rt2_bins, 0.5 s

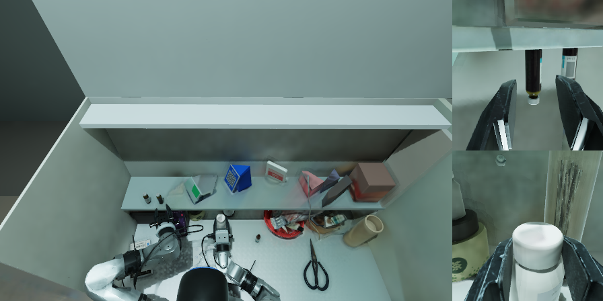R 354 -26 87, 100 6 6, 6 -100 1, 36. L 333 187 230, 90 35 -27, -36 93 1, 29. Camera -44 -37 990, 65 -1 -76, -1 -100 1

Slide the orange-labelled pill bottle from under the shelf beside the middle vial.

0 101 88 130 126 130 190 188 128 128 128 128 128 128 161
